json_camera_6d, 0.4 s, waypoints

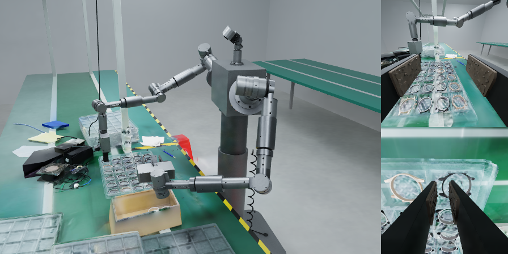R -462 181 1879, -1 94 35, -34 -33 88, 16. L -174 146 1537, -24 -33 91, 97 -8 23, 66. Base. Head -15 52. Camera 837, 0 -94 -34
{"right": {"position": [-0.462, 0.181, 1.879], "rotation": [-0.942, 0.108, -0.318, -0.336, -0.330, 0.882], "gripper": 0.016}, "left": {"position": [-0.174, 0.146, 1.537], "rotation": [-0.002, -0.940, -0.341, 0.970, -0.085, 0.226], "gripper": 0.066}, "base": [0.000, 0.000, 0.000], "head": [-0.261, 0.907]}

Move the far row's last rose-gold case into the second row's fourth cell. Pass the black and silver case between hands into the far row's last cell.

{"right": {"position": [-0.438, 0.123, 1.846], "rotation": [-0.938, 0.007, -0.347, -0.331, -0.322, 0.887], "gripper": 0.058}, "left": {"position": [-0.175, 0.146, 1.537], "rotation": [-0.002, -0.940, -0.340, 0.970, -0.084, 0.228], "gripper": 0.065}, "base": [0.000, 0.000, 0.001], "head": [-0.261, 0.906]}
